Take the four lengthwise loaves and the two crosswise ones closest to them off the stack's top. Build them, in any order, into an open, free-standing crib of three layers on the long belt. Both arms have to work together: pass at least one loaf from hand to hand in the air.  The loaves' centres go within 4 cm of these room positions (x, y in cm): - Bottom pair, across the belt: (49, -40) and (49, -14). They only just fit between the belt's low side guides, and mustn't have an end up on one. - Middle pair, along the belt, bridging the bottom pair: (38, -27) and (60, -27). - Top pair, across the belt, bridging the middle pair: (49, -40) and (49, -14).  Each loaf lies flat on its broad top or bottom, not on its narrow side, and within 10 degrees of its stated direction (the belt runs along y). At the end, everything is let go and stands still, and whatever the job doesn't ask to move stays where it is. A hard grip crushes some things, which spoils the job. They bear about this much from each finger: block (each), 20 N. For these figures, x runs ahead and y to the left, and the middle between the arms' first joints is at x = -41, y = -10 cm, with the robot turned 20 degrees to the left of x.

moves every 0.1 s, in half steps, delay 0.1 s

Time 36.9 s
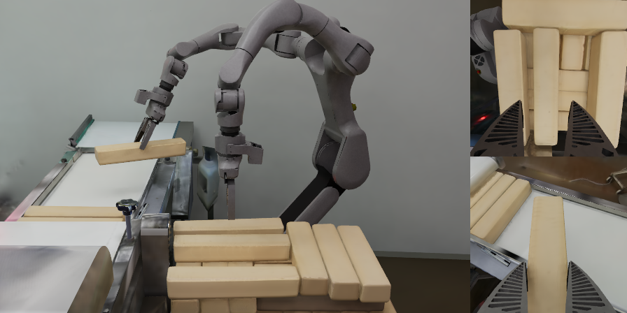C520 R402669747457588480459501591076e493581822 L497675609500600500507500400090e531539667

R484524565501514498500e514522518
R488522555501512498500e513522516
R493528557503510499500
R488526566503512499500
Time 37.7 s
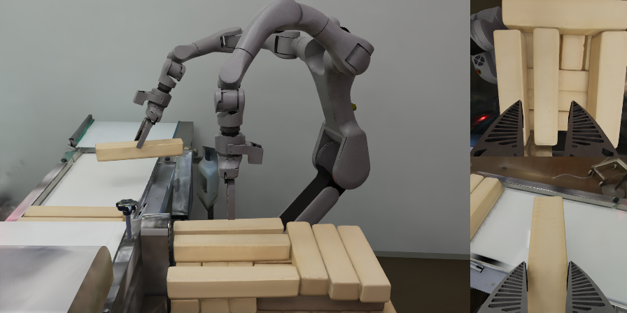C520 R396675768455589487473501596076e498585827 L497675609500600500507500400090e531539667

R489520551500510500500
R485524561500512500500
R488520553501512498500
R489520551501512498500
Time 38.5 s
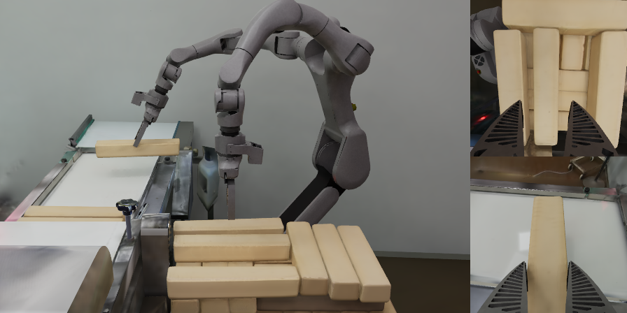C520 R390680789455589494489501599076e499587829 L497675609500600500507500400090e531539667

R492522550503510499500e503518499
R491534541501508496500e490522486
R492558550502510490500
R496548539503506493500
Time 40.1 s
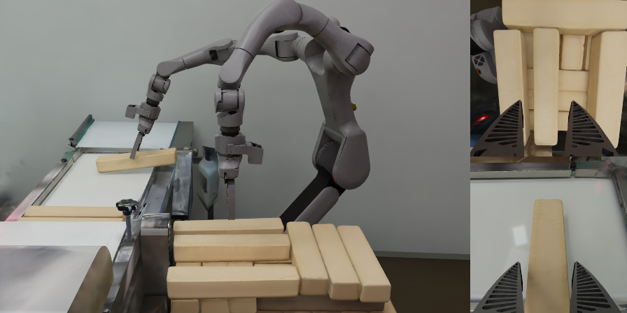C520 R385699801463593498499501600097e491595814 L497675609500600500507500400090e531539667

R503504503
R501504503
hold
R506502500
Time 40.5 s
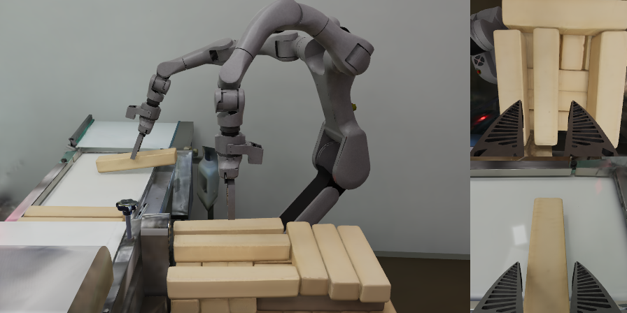C520 R385699802464593499498501600097e491595814 L497675609500600500507500400090e531539667

R508500501
R523496502501502503500
R534492500
R551488502498502506500
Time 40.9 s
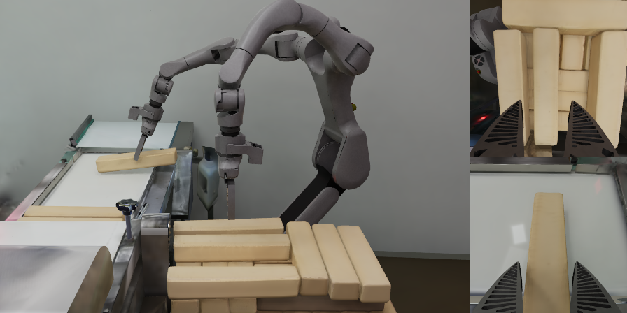C520 R390700802464593500498499600097e494595819 L497675609500600500507500400090e531539667

R556486504498502506500
R545486504
R535488503
R532488501499500504500e536504535
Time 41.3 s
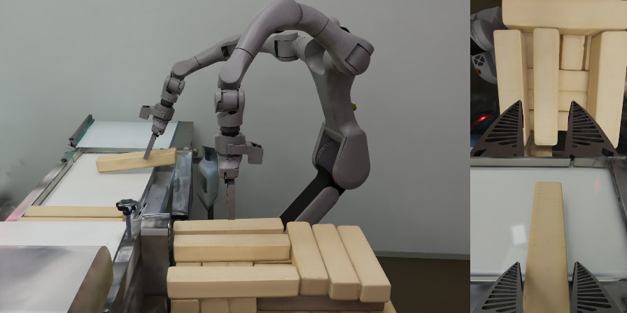C520 R400699802462593499498500600097e503593831 L497675609500600500507500400090e531539667

R527488502e535504531
R534504511
R523500507499502502500
R515494501
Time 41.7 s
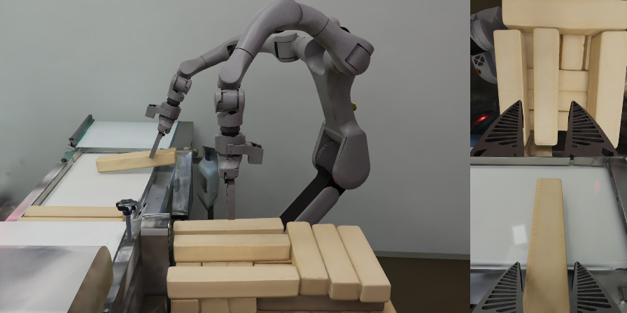C520 R406698802461592499497500600097e509593836 L497675609500600500507500400090e531539667

R507496503
R506496502
R508496501
R510498502
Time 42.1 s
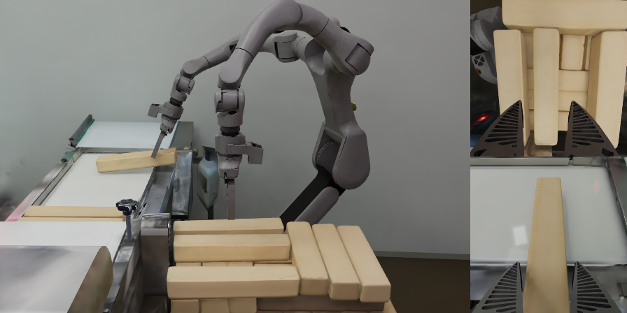C520 R408697802460592499498501600097e511593838 L497675609500600500507500400090e531539667

R508498501
R510498502501502503500
R506498500
R504500501
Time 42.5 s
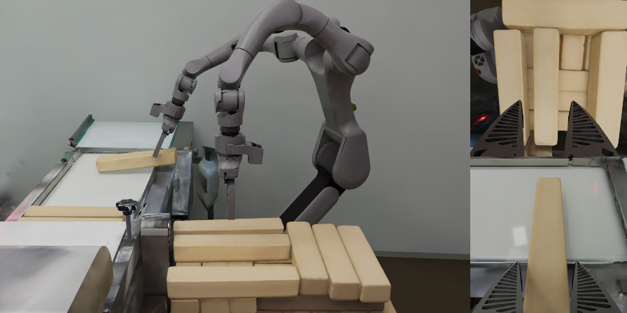C520 R410697802459591499498500600097e513593840 L497675609500600500507500400090e531539667

hold
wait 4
R502500501500500500495
R500500500500500500495
R499500502500500500492
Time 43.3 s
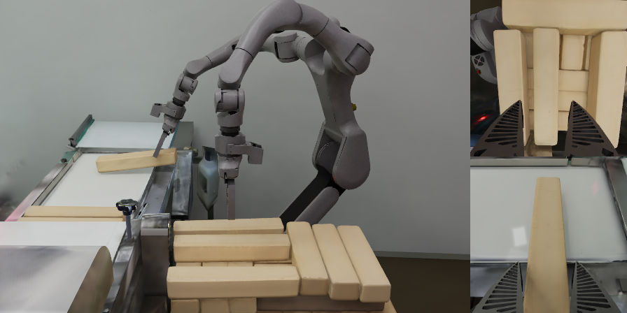C520 R410697802459591499498500600094e513593840 L497675609500600500507500400090e531539667

R499500502500500500492
R500500500500500500492
R500500500500500500492
R500500500500500500492
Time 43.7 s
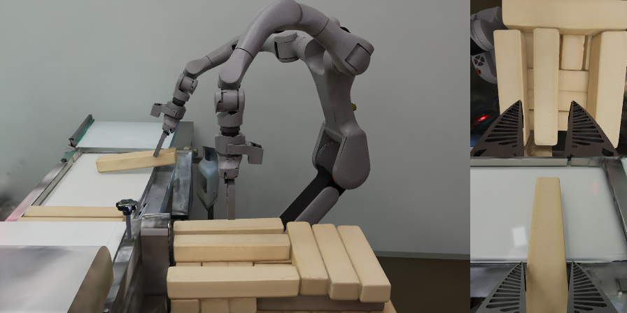C520 R410697802459591499499500600082e513593840 L497675609500600500507500400090e531539667

R500500500500500500492
R500500500500500500492
R500500500500500500495
R500500500500500500495
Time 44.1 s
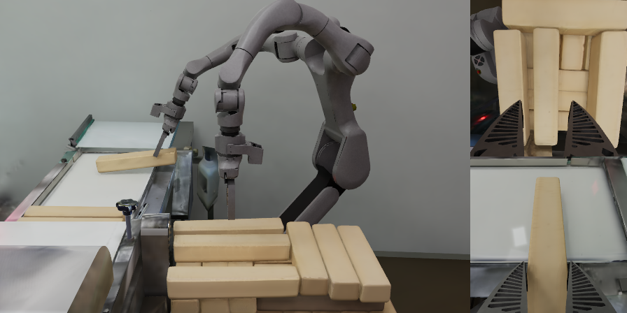C520 R410697802459591499499500600077e513593840 L497675609500600500507500400090e531539667

R494498500499500497506
R487498499
R500500500500500500500
R500500500
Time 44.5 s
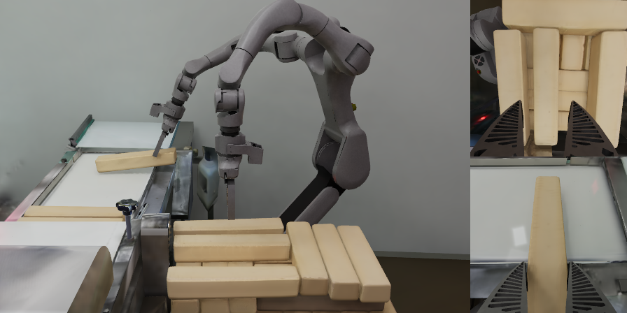C520 R409697803460591499499500600077e513593839 L497675609500600500507500400090e531539667

hold
hold
R493498502
R489498502
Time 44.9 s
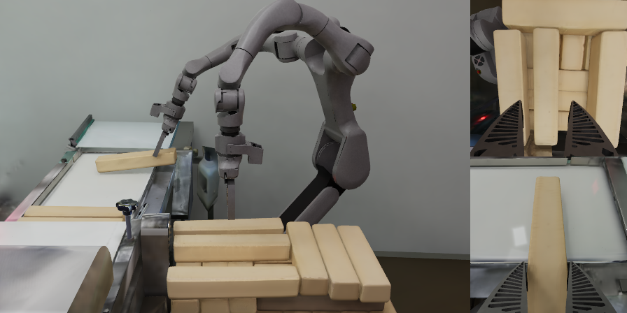C520 R409697802459591499499500600077e513593839 L497675609500600500507500400090e531539667

R482496497501500498500
R478494496
R472494494
R467496492
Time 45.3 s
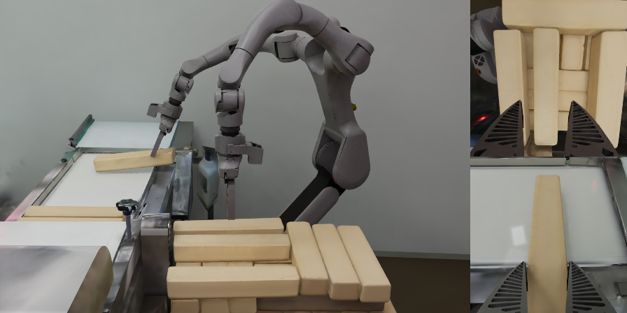C520 R407697803461592500500500600077e510593837 L497675609500600500507500400090e531539667

R462496492
R462494492
R462494492499498504500
R460494491
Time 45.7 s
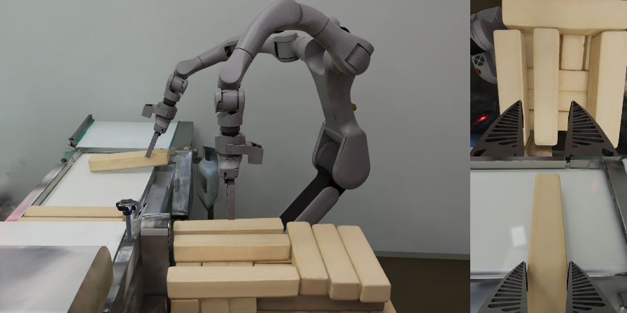C520 R401698803460592500500500600077e505594833 L497675609500600500507500400090e531539667

R462494492
R462496492
R462494492
R463494490
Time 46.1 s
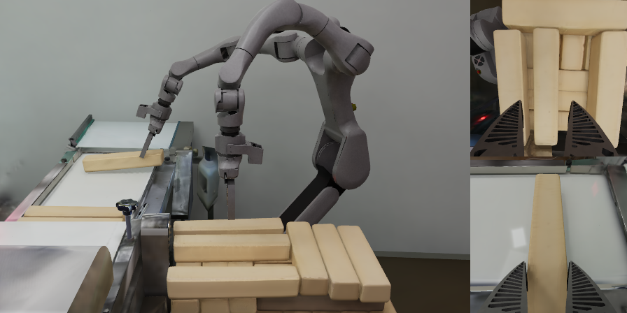C520 R394698804460592500499500600077e501595829 L497675609500600500507500400090e531539667

R461494489500498504500
R461494489
R461494489
R464496493
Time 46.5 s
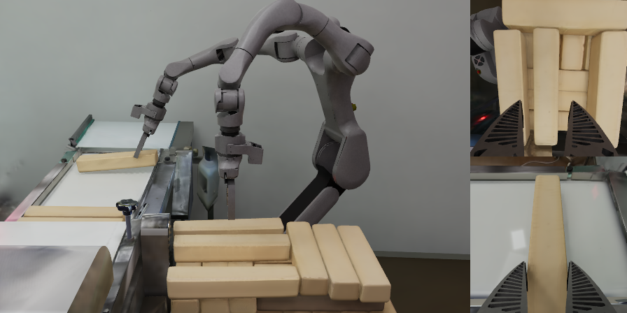C520 R387698803458591500499500600077e497596823 L497675609500600500507500400090e531539667

R465498491
R465498491
R471502491499500504500
R478506491499500508500e502516494
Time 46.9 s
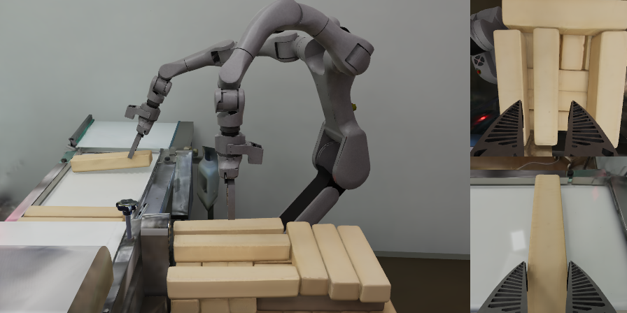C520 R381699803458591500499500600077e493598816 L497675609500600500507500400090e531539667

R489514496499500508500
R502522501499500508500
R503520503501500509500
R501516503498500510500
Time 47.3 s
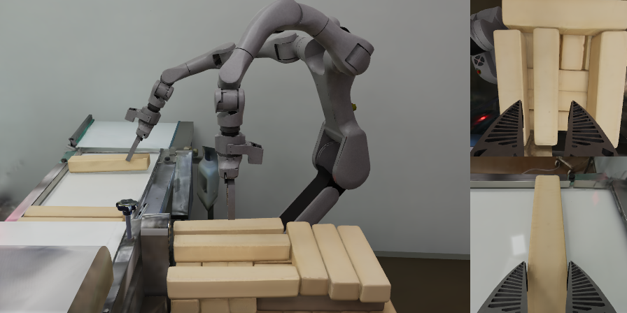C520 R379702802453588499498500600077e495600818 L497675609500600500507500400090e531539667

R500516500498500510500
R500516500499502508500
R500512500500502506500
R503512499500500506500
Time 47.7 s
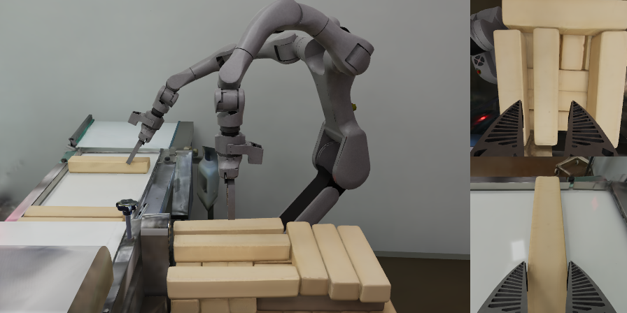C520 R379705802447585499499500600077e499602822 L497675609500600500507500400090e531539667

R506510500
R508510501
R500500500
R500500500
